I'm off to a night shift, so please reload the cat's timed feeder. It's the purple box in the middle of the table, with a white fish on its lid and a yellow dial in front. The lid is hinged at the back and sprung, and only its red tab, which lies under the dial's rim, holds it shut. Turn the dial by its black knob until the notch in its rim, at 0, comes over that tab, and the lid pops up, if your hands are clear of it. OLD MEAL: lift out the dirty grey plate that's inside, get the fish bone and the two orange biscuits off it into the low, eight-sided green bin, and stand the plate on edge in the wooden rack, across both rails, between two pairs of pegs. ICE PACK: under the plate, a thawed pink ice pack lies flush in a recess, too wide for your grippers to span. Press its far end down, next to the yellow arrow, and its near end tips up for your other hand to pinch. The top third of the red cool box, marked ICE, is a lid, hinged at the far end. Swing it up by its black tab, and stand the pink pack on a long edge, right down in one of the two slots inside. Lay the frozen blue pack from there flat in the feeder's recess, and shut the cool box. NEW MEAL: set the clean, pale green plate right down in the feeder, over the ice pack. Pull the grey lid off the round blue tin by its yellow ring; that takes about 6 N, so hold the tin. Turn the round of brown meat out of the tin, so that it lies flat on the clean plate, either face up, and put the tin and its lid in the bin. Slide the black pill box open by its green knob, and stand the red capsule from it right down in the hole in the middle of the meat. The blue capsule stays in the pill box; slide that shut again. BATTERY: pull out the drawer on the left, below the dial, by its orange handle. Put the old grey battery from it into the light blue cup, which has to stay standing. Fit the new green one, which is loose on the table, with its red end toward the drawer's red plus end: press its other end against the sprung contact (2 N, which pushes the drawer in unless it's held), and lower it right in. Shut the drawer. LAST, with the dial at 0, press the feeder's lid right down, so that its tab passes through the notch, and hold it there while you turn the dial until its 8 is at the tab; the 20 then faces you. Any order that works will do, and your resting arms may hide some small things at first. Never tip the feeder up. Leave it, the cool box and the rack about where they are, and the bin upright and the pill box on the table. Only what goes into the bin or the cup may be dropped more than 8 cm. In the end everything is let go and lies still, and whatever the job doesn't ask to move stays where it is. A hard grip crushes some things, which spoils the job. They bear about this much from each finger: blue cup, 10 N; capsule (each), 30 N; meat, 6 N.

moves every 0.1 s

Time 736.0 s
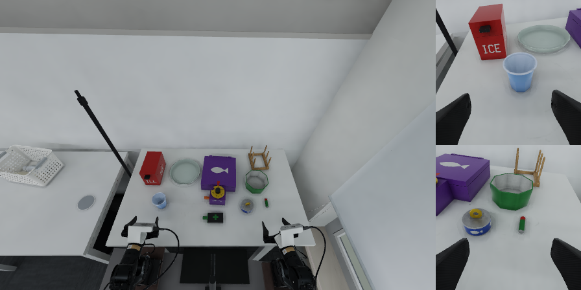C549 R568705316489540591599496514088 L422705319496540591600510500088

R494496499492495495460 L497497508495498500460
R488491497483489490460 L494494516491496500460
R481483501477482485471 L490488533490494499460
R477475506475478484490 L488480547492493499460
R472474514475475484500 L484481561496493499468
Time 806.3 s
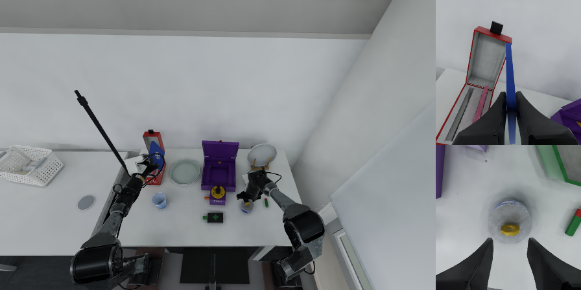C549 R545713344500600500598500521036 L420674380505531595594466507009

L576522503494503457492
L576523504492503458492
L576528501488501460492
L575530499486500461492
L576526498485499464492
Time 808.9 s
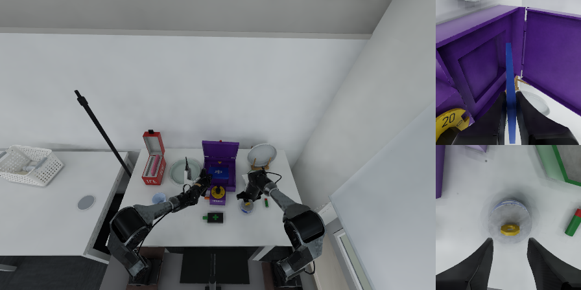C549 R545713344500600500598500521036 L495702372540551577505416553009

L501517514502499500492
L502523518
L502523520502499499492
L501517520
L501511519
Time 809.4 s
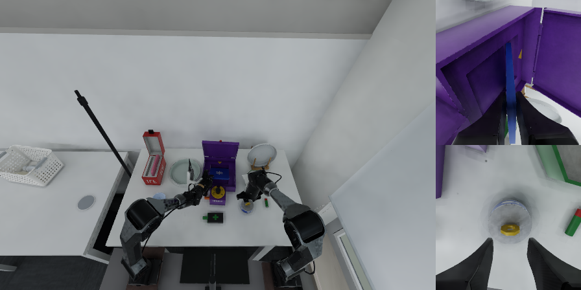C549 R545713344500600500598500521036 L496712377539551577506416553009

L500509517502500499492
L499507517
L499502512
L499499507
L498497503
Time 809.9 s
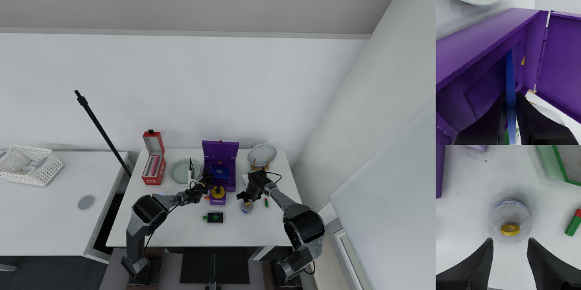C549 R545713344500600500598500521036 L496717382540550577506415553009

L498496502
L498496502
L498496502
L498496502
L498497502
L499497502
L499497501
L500497501
L500497501
L500497501
L499498501
L500498500
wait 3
L500499500499500500526
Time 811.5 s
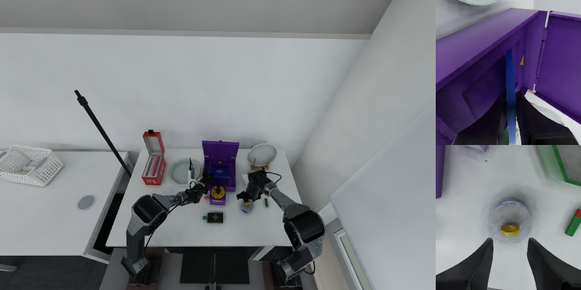C549 R545713344500600500598500521036 L496716382540550577505415552012

L500499500500500500526
L500500500499500500518
L499504499
L499504498
L499505498
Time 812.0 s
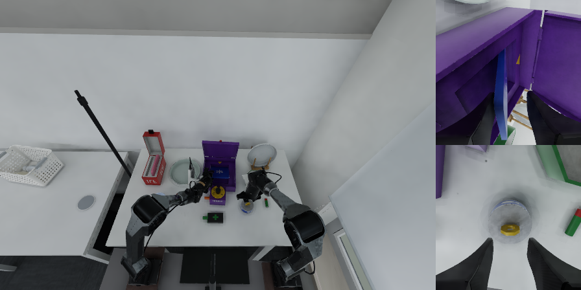C549 R545713344500600500598500521036 L497715383540549578505414551033

L499504498
L500503499
L500503499
L496497492
L492492484
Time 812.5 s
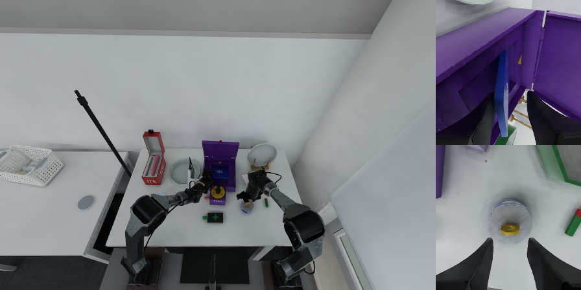C549 R545713344500600500598500521036 L496715382540550577505415552033

L490485481
L491480481
L490476492500502504500
L488476502500503508500
L474482522500506516500
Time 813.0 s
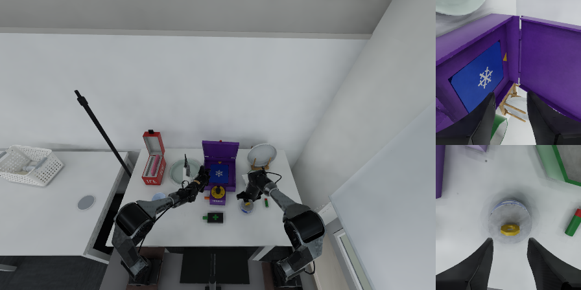C549 R545713344500600500598500521036 L492704378540548578507414550033

L460485540501508522500
L450488546502509526500
L447490545502509529500
L452486545503510529500
L457480545505511529500
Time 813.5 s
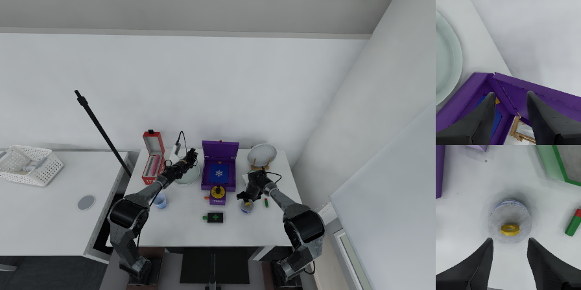C549 R545713344500600500598500521036 L471691400530555578542419541033

L460473545506512529500
L460469544507512529500
L457469541506510529500
L453469539505509530500
L450468535505507530500
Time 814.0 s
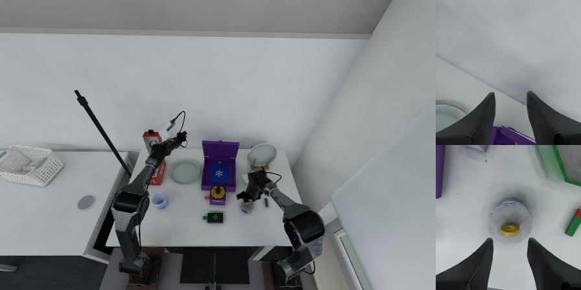C549 R545713344500600500598500521036 L454677418522555580572435524033

L447467532505506530500
L446468533507504530500
L445468535508503530500
L444470536510502531500
L442470534512501532500
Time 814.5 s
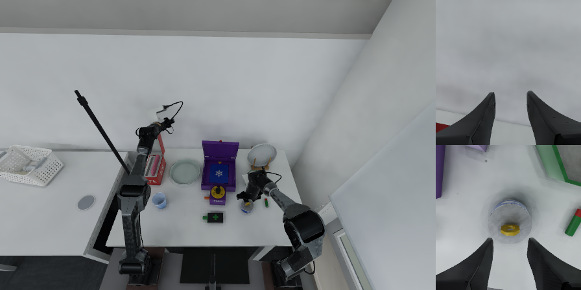C549 R545713344500600500598500521036 L431663435505551586594469513033

L444484528509500531500
L447496523506499528500
L462509514501499520500
L475515508498500513500
L489506502499500506500
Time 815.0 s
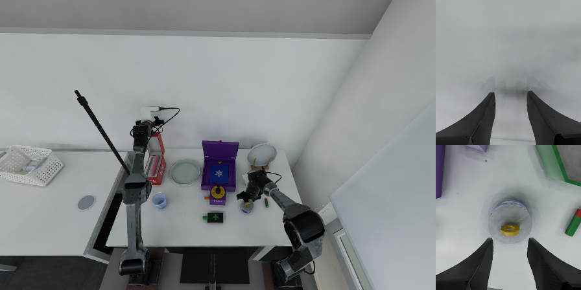C549 R545713344500600500598500521036 L409667446489546588599503510033

L498495500
L502487498503500501500
L503485498503501500500
L503485498503501500500
L503484497504500500500
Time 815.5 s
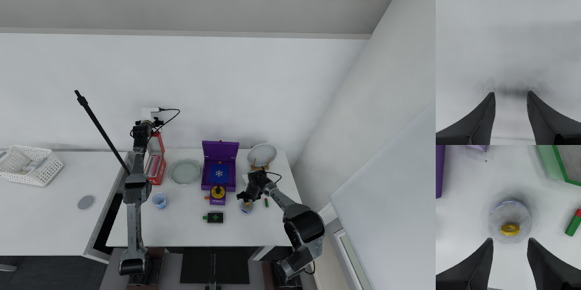C549 R545713344500600500598500521036 L409667446489546588599505510033

L504488498
L502491499
L502493500
L502495499
L501496499
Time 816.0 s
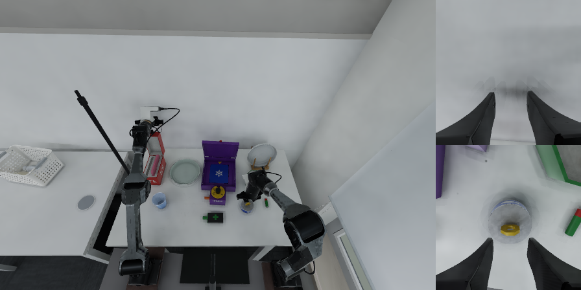C549 R545713344500600500598500521036 L409665445489544589599505510033

hold
hold
L500503501
L500502501
hold
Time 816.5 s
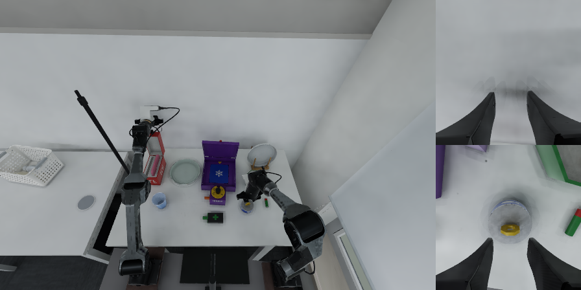C549 R545713344500600500598500521036 L409663445489543590599504510033

L500504500
L500506500
L500505500
hold
L500498500
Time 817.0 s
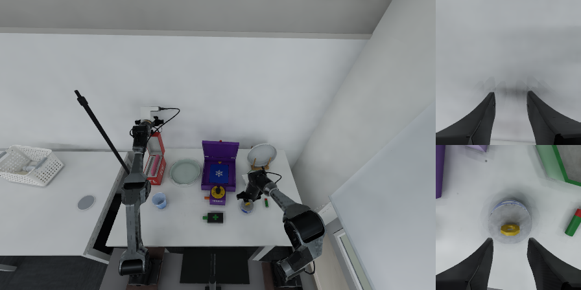C549 R545713344500600500598500521036 L409665445489544589599504510033

L500498500
hold
hold
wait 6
L500512501497501500474
L500524503494501500474
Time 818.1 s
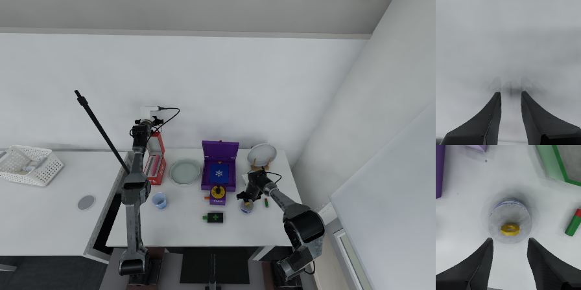C549 R545713344500600500598500521036 L409664445489544589599504510020

L499529497489500501488
L499531490485500500500
L498521480484500500500
L498510473485500500500
L497506469485499500500
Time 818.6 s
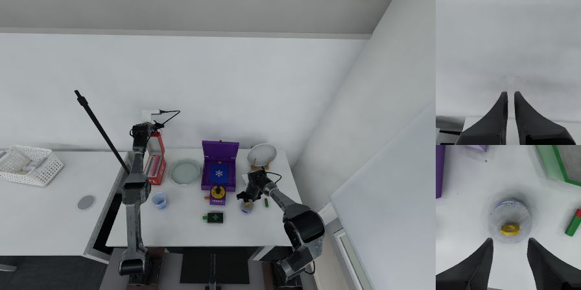C549 R545713344500600500598500521036 L410672440489559580599505510006

L497505467485499500500
L497505466486499500500
L497507466486499499500
L496511458484499499500
L495517450482498499500
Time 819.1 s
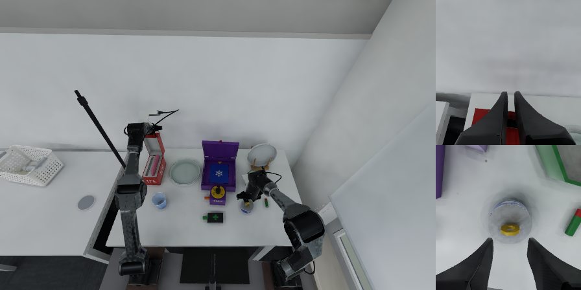C549 R545713344500600500598500521036 L410668428489567573599505510006

L493525441479498498500
L494531437478498498500
L494539437478498498500
L493544437479497498500
L493550439478497498500
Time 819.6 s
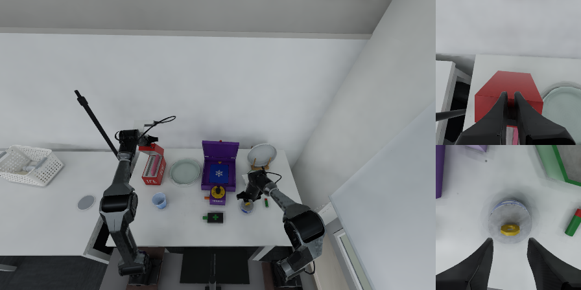C549 R545713344500600500598500521036 L409672403489581558599506511006

L494553441477497497500
L494556444476498497500
L495560444475498497500
L495565446477498497500
L497570449479498498500
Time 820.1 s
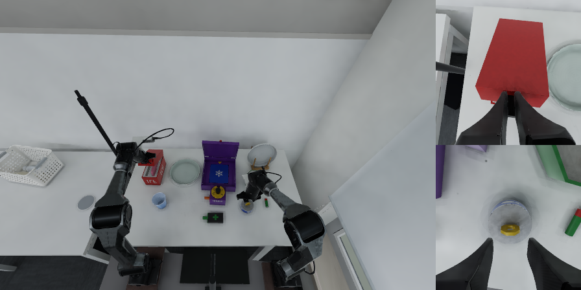C549 R545713344500600500598500521036 L408686383489590541599506513006

L497572456484499498500
L498572463487499499500
L498565470489499499500
L498559475490499499500
L498552478490500499500
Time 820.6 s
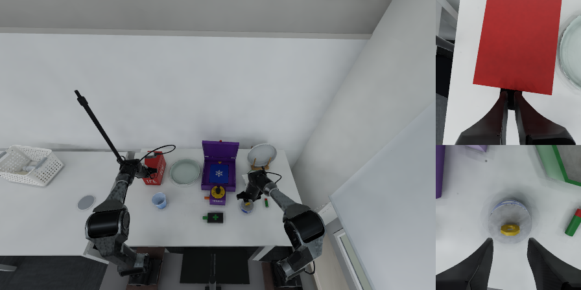C549 R545713344500600500598500521036 L408702374489592538599506514006

L498548479490500499500
L498539482489500499500
L498536482488499498500
L498530482488499498500
L498524483490499499500
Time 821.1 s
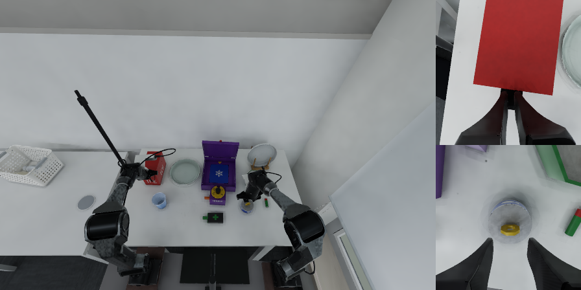C549 R545713344500600500598500521036 L408705373488591541599507514006

L498508483494499499500
L499493484499499500500
L499487485501500500500
L499490486500500500500
L498506487495500500500
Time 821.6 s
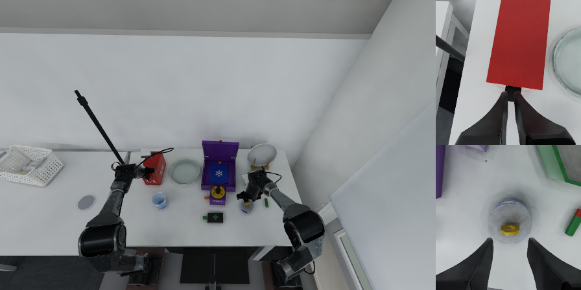C549 R545713344500600500598500521036 L408692371486585551599507515006

L499519489492500499500
L499526490490500498500
L499528490489500498500
L499528491489500498500
L499528491489499498500
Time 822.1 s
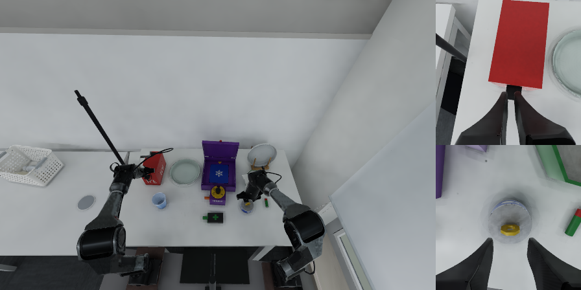C549 R545713344500600500598500521036 L407692371486585551599507515006

L499525492490499498500
L500519494493500499500
L500510497496500499500
L500504499
hold
